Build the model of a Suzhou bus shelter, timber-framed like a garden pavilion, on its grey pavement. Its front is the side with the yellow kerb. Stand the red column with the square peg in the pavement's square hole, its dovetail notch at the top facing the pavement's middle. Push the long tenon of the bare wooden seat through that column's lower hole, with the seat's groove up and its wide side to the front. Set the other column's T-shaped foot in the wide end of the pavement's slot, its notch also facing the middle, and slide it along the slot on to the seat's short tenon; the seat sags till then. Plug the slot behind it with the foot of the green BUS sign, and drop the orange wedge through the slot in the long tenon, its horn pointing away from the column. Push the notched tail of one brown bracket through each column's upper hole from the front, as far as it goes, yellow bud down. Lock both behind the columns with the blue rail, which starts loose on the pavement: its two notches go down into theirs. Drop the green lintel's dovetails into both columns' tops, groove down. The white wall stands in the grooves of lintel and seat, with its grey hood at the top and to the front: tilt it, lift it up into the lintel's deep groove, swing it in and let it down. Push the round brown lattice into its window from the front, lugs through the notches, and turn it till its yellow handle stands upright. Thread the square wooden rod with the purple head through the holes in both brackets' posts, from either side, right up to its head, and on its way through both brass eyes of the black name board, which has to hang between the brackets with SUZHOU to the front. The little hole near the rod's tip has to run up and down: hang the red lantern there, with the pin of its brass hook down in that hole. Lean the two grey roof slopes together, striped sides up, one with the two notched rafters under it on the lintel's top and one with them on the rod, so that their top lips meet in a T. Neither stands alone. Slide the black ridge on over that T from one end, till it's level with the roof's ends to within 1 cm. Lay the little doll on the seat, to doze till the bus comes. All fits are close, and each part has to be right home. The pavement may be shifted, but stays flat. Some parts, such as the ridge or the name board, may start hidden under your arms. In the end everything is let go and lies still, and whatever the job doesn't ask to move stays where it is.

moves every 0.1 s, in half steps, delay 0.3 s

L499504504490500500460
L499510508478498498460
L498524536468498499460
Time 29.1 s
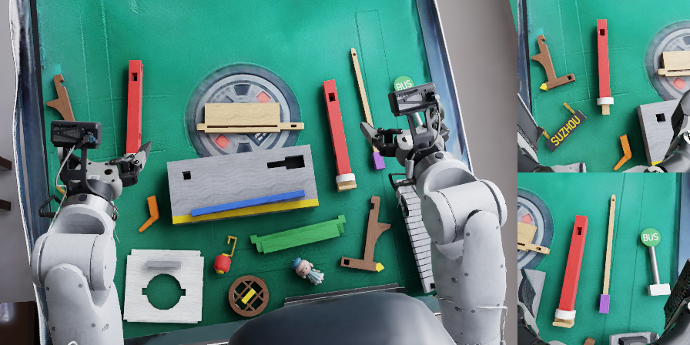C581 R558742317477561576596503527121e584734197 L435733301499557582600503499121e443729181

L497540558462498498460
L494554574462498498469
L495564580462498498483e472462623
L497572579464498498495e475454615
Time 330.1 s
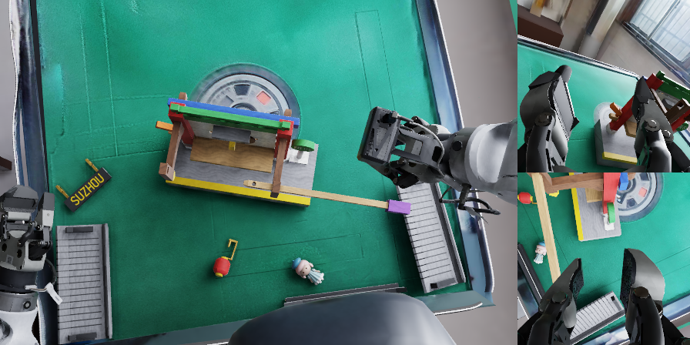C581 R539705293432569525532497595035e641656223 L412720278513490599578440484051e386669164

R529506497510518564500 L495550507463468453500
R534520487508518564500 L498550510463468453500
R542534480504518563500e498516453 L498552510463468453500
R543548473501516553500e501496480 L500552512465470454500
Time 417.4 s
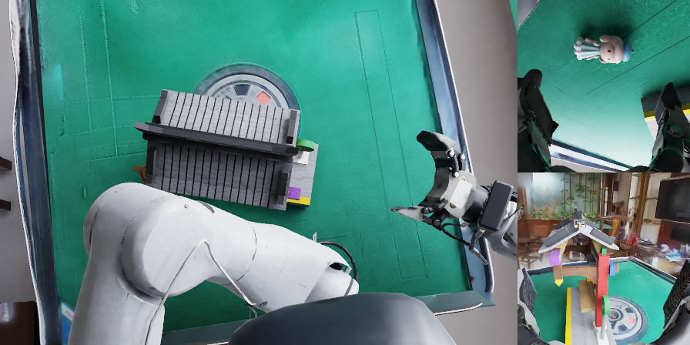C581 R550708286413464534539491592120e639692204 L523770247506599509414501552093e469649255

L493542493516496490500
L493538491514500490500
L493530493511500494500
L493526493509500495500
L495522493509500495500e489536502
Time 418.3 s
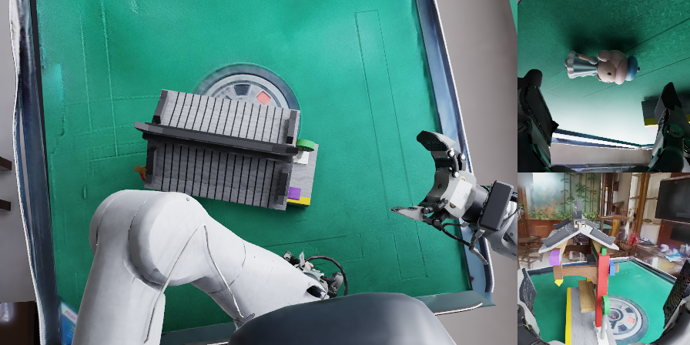C581 R550708286413464534539491592120e639692204 L523781247517595527414501550093e467662256

L496516497507500497500
L495514495504500499500
L496506501502500498460
L498502500500500500460
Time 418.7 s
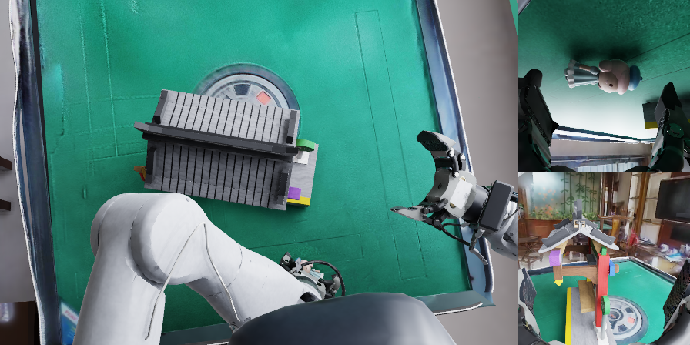C581 R550708286413464534539491592120e639692204 L523783247519593531414501550093e466666256

L498500502500498500460
L498500502500500500460
L498500502500500500460
L498500502500500500460
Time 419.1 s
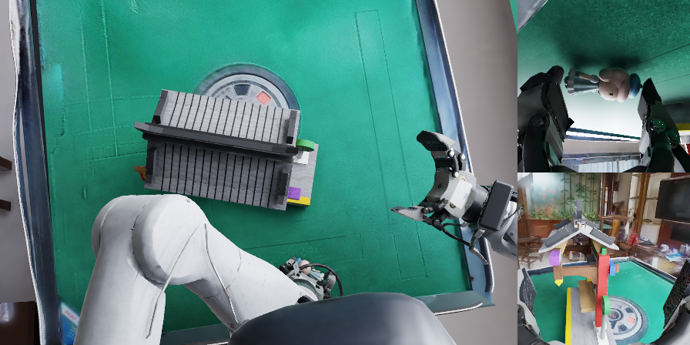C581 R550708286413464534539491592120e639692204 L523784247520593532414501550063e466667256

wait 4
L498488502493500505490
L498474500486500510490
L506460503484500510490
L506454503482500511490
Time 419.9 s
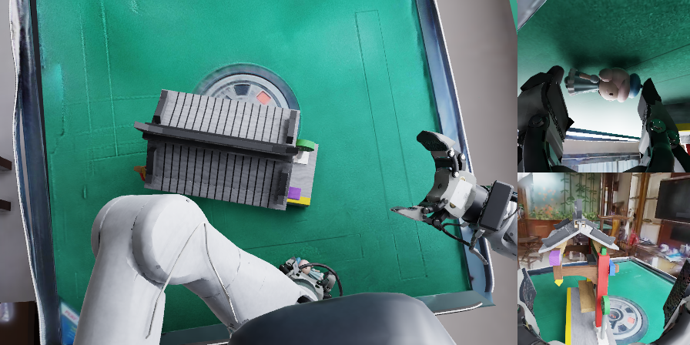C581 R550708286413464534539491592120e639692204 L522784246518594530414501550063e466665256

L505456507484500510490
L506460513489500506490
L490464525496500501490
L476466537503500496490
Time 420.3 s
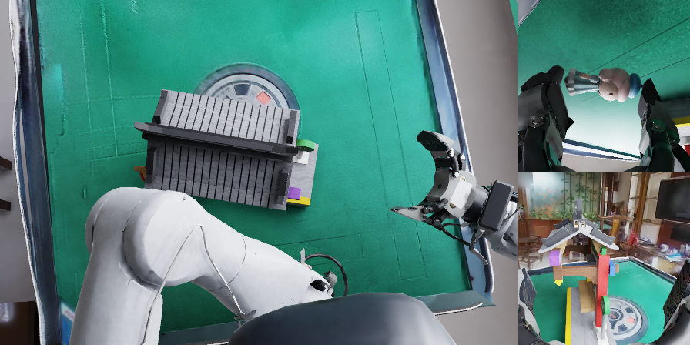C581 R550708286413464534539491592120e639692204 L522776246510598517413500550062e466655256

L442460543513494494490
L418452545522490489490
L404448541527488486490
L403448537529486484490
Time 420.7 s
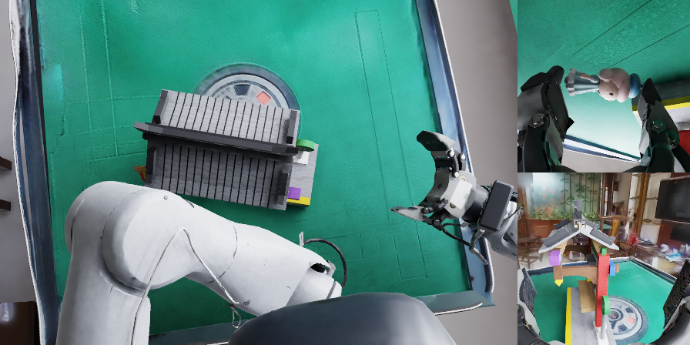C581 R550708286413464534539491592120e639692204 L517768253512598519413501549062e459647255

L401448535531484485490e416462478
L401450535535484485490e425466476
L400452540541482486490
L400456542541480486490
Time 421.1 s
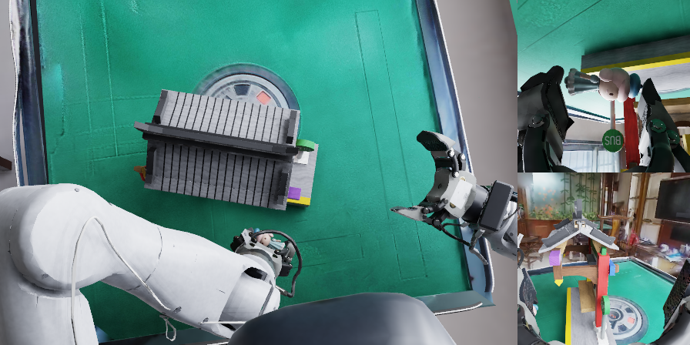C581 R550708286413464534539491592120e639692204 L496756263521587545408502539062e438640253

L418474545538480488490
L435488548538480490490
L463506551532484491490
L482520550525486494490
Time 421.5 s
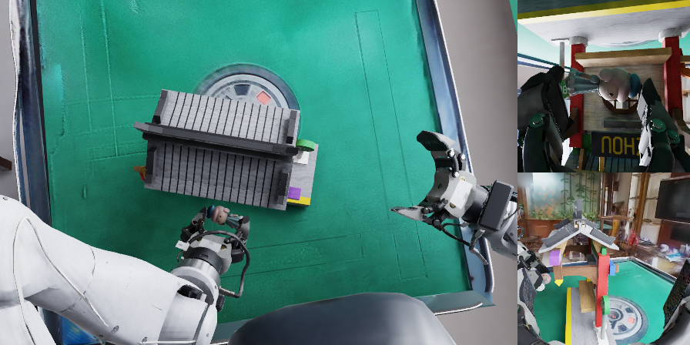C581 R550708286413464534539491592120e639692204 L480747273521569569404501529062e427641249

L507530556521488495490
L523538558517492497490
L528534549511496498490
L526530541506496499490
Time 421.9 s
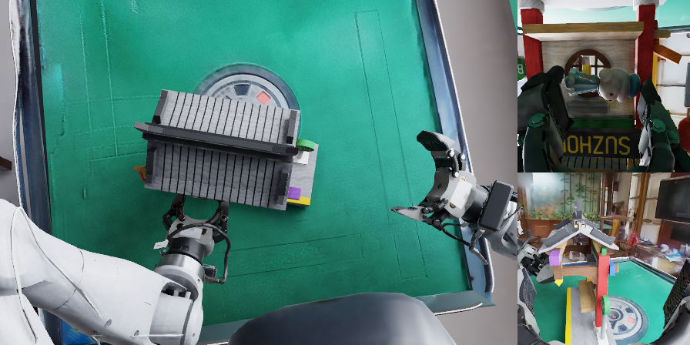C581 R550708286413464534539491592120e639692204 L475749284516552584402501518062e423653250

L523522532
L520516526
L512508514
L505504505e496510497
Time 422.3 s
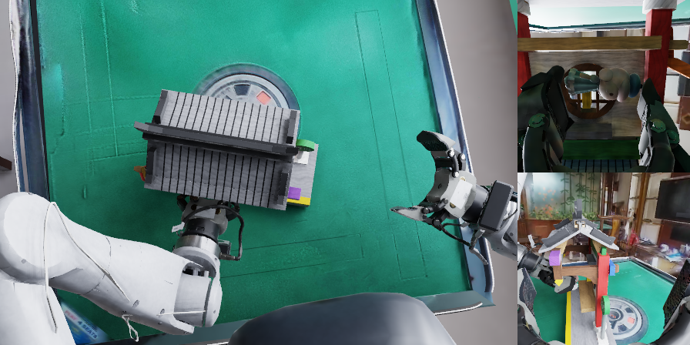C581 R550708286413464534539491592120e639692204 L480755293514547587401500516062e427662252

Le494508497
hold
hold
hold
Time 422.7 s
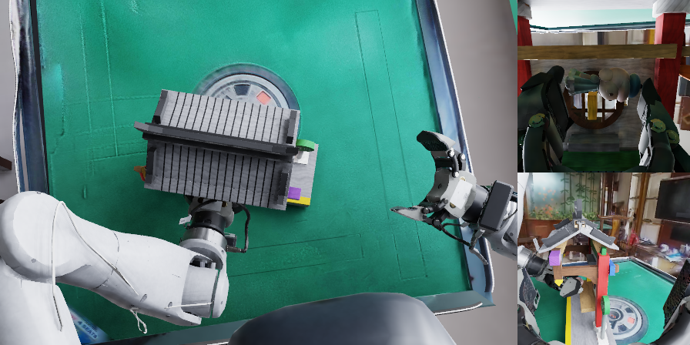C581 R550708286413464534539491592120e639692204 L481756295514547587401500516062e429663253

L503502509
L503504517502500500490
L506502513
L504502511
L506502511
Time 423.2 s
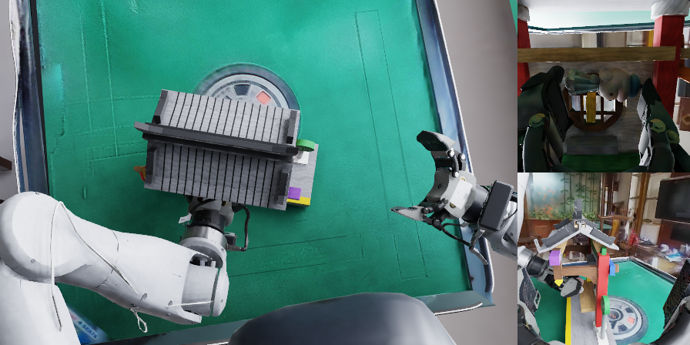C581 R550708286413464534539491592120e639692204 L481756297514546588401500516062e429664253

L506500515
L504498511
L503498509
L505500509
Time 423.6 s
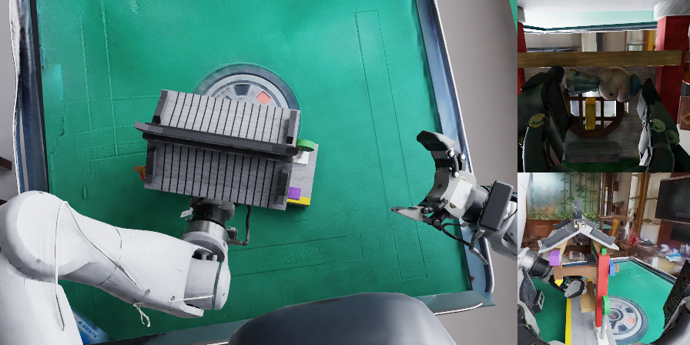C581 R550708286413464534539491592120e639692204 L482757299514547587401500516062e430664253

L504500511
L505500509
L501500506
L501502504
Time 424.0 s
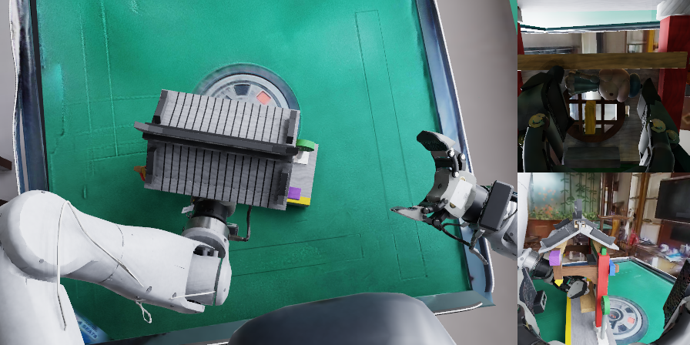C581 R550708286413464534539491592120e639692204 L482757300514546588401500516062e430664253

hold
hold
hold
hold
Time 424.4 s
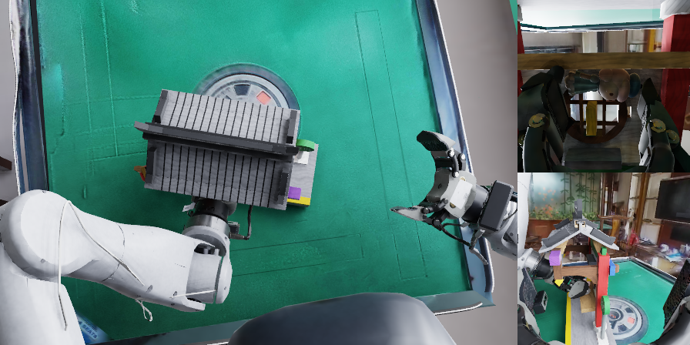C581 R550708286413464534539491592120e639692204 L482757300515546588401500516062e431664253

L500502502502500500518
L500502502502500500518
L500502502500500500515
hold
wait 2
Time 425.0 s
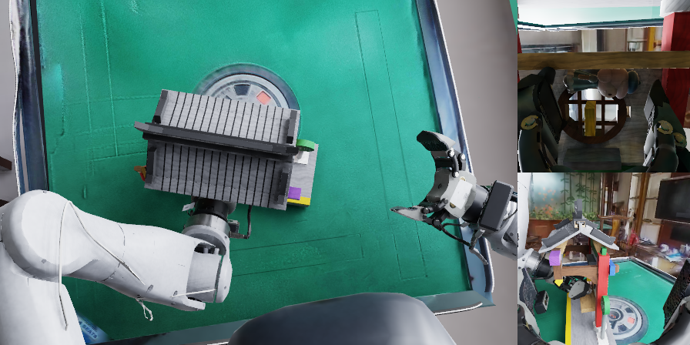C581 R550708286413464534539491592120e639692204 L482757301514545588401500516078e430664253

hold
L497494483
L495488469
L493484468
L496484477
L495486483
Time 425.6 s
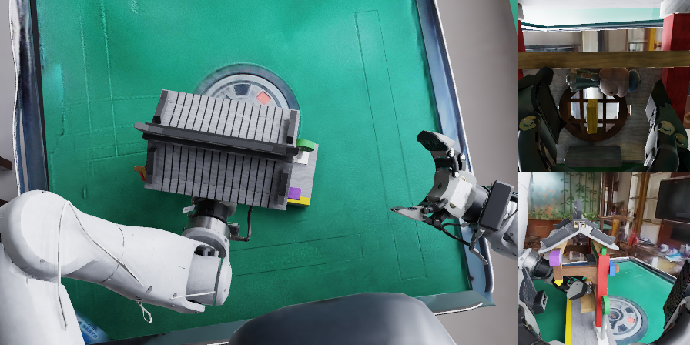C581 R550708286413464534539491592120e639692204 L482756298515546588401500516078e430664253

L496490485
L496490487
L496490487
L496490489
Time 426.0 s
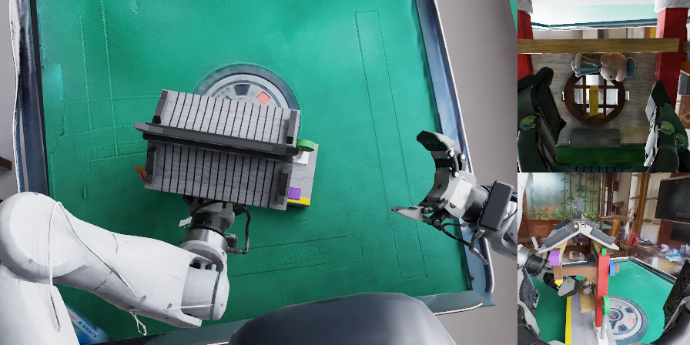C581 R550708286413464534539491592120e639692204 L481754293515546588401501516078e428663252

L496490489
L497494493
L496496497
L498496500
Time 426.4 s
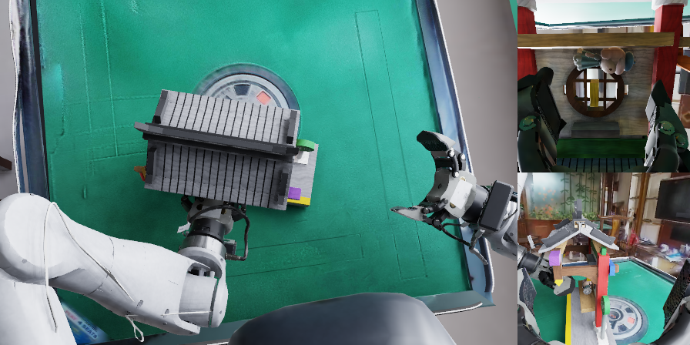C581 R550708286413464534539491592120e639692204 L481753291515546588401501516078e427663252

L498496500
L498496502
L498496502
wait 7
L495506483501504494540
L489514466502506486540
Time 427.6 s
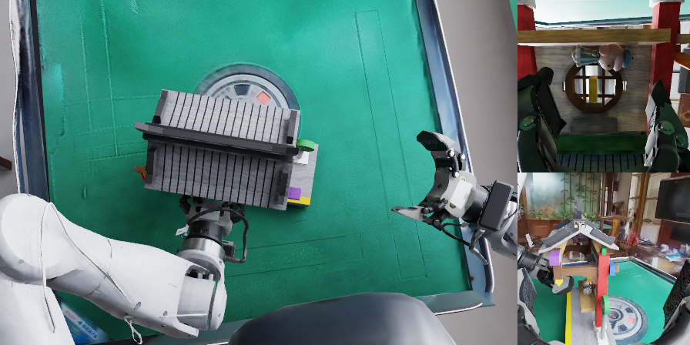C581 R550708286413464534539491592120e639692204 L481752291515545588401500516078e426663252

L474514447492506474530
L468504438482506463512e424486459
L456484444473504453500e402452441
L450472449466500446500
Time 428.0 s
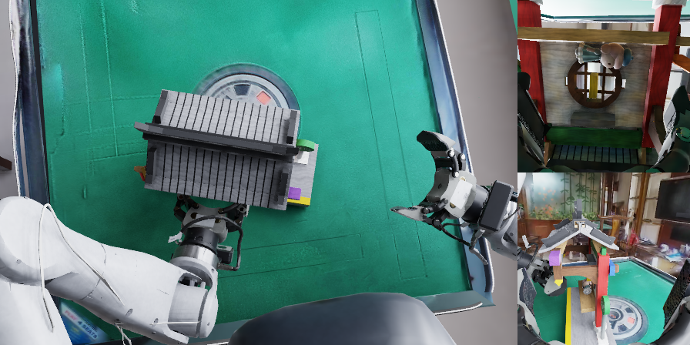C581 R550708286413464534539491592120e639692204 L479753283526544586404516521118e418661247

L450460461466500446500
L451456468466500446500
L449454476468498446500
L448454481468496448500
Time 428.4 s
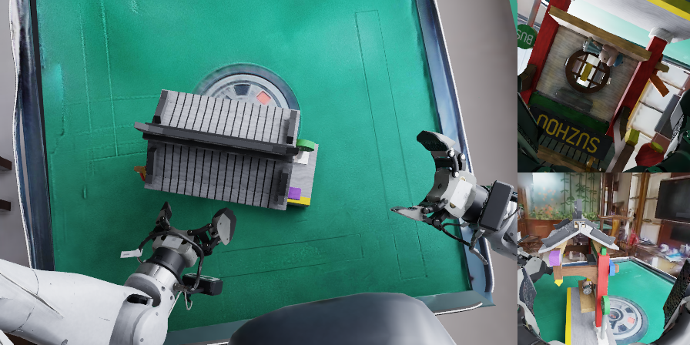C581 R550708286413464534539491592120e639692204 L471748273548549573420558513120e403650234

L445454487468494448500
L444454493470494447500
L446460497474494451500
L450466498475494457500e487488466
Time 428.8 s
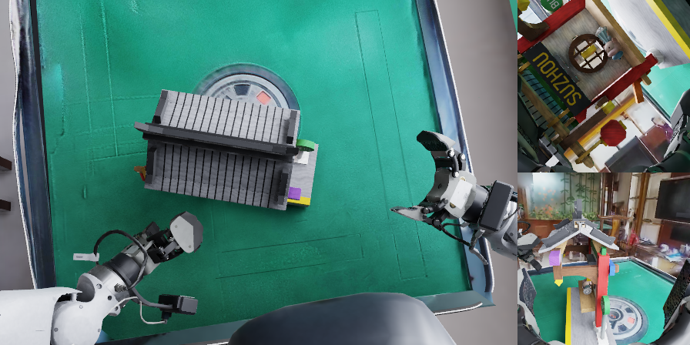C581 R550708286413464534539491592120e639692204 L463739268564544563447584496120e395639222

L456468497476496460500e482500463
L457464503480494458500
L453466504481494456500
L451464502477494452500e454548407
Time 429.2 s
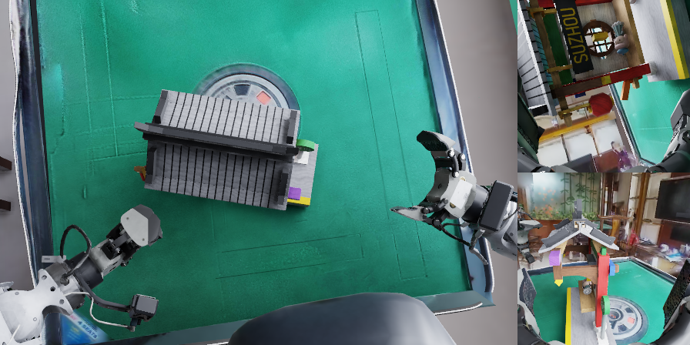C581 R550708286413464534539491592120e639692204 L455731266576531557480595475120e391636213

L442458507477494444500e450568384
L437446516480490438500
L432452517481490440500
L433460513481492440500
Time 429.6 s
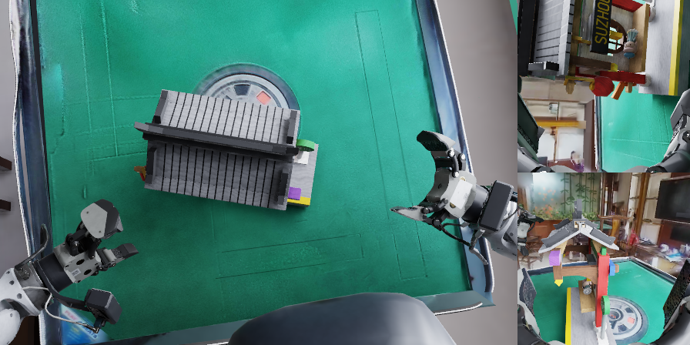C581 R550708286413464534539491592120e639692204 L446724265582512555515589457120e386643201

L431464513481494440500
L431468511481496440500
L433476513481500440500e500556500
L433480515483502441500e498582449
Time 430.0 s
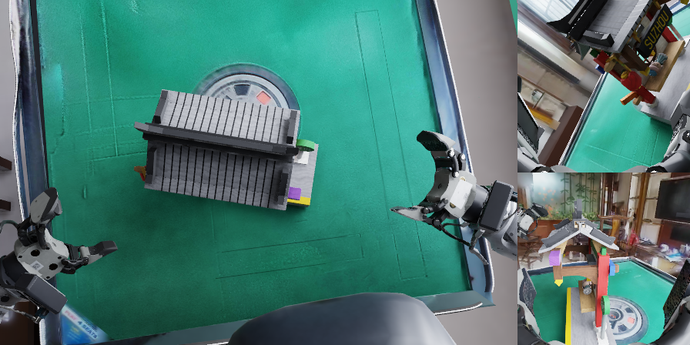C581 R550708286413464534539491592120e639692204 L432713268578483560554566448120e382655191

L428478517483502441500e504592428
L416474517478504436500e514612417
L417476513473506445500e511586421
L417480511465506452500e508560426
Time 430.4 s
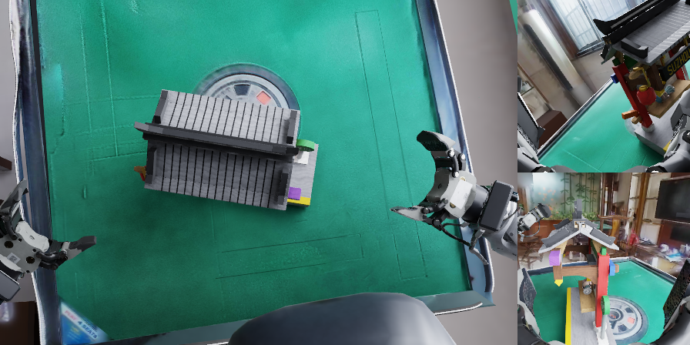C581 R550708286413464534539491592120e639692204 L427710271572466560569542441120e382663191

L424484504471502465500e506542436
L439492500479500478500e506526448
L456496497488498488500e504514464
L476502496495498495500
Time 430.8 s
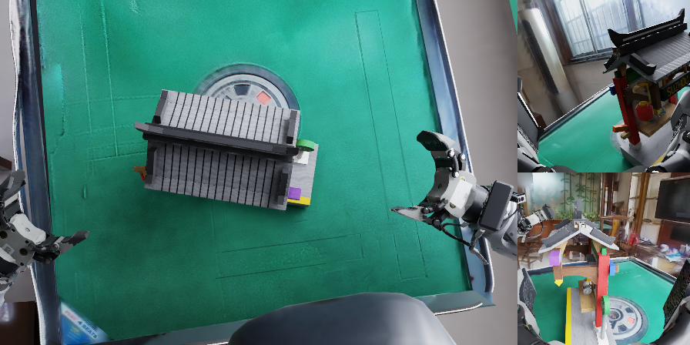C581 R550708286413464534539491592120e639692204 L422707273567458561572520434120e383671186

L494504497
hold
hold
hold
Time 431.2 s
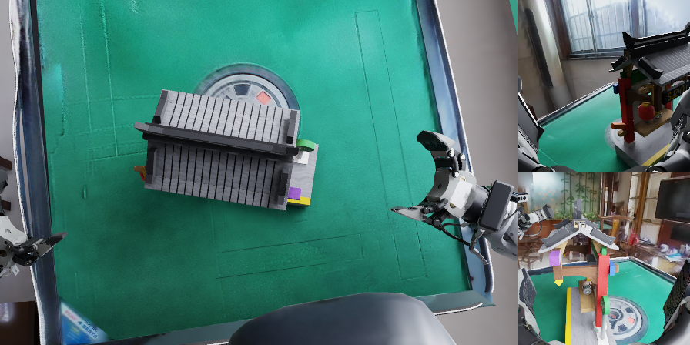C581 R550708286413464534539491592120e639692204 L417707273565458563573513433120e383673182

hold
hold
hold
hold
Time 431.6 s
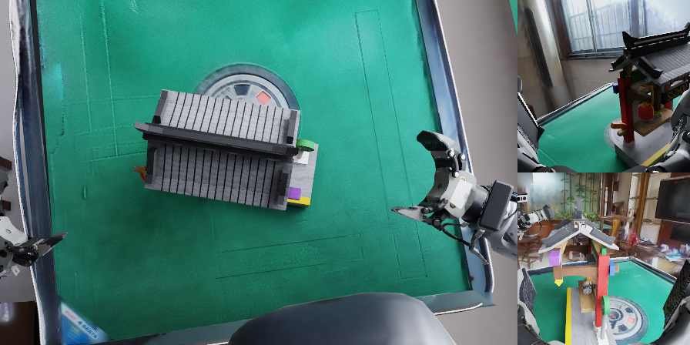C581 R550708286413464534539491592120e639692204 L417707273565458563573513433120e383673181

hold
hold
hold
hold
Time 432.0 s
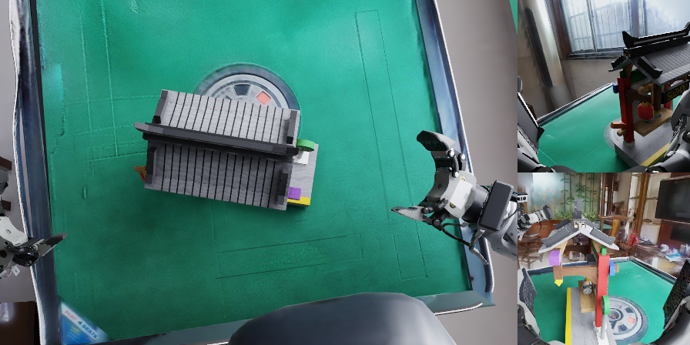C581 R550708286413464534539491592120e639692204 L417707273565458564573513433120e383673181

hold
hold
hold
hold
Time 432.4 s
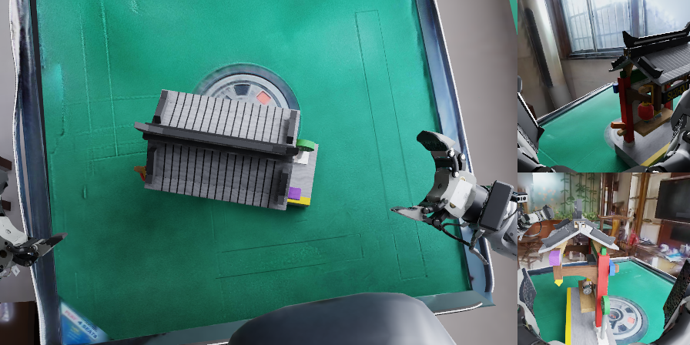C581 R550708286413464534539491592120e639692204 L417707273565458564574513433120e383674181

done
